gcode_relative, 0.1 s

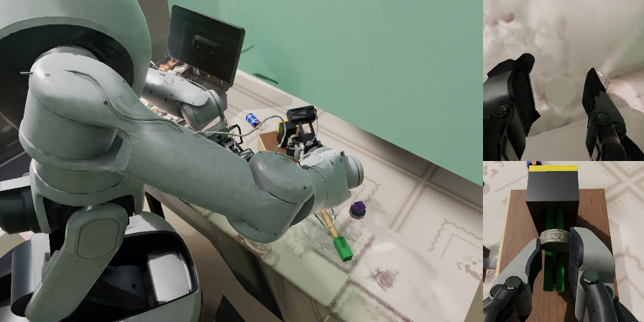R 473 -25 114, 8 90 -42, 100 -9 0, 22. L 297 -52 15, 22 -61 -76, -98 -17 -14, 37. Camera 70 -662 844, 24 63 -74, 93 -36 0

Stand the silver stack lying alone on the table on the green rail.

T1 G91 G1 X0.1 Y0.6 Z0.4 A-0.1 B-0.1 C0.1 S8.2
T2 G91 G1 X0.0 Y0.0 Z0.0 A0.0 B0.0 C0.0 S38.7
